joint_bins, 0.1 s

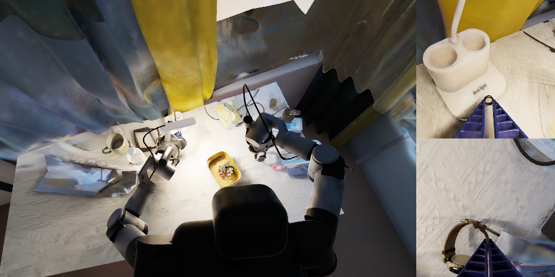R joints -73 -44 74 -76 -70 81 -56, 423 -230 55, 6 -19 -98, 29 -93 20, 4. L joints -28 34 -31 -81 20 31 60, 554 168 44, 78 -26 -58, -25 -96 10, 12. Camera 26 57 1308, 36 -2 -93, -9 -100 -1

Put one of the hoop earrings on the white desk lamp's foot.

128 128 128 128 128 128 128 0 125 129 126 134 132 124 130 0
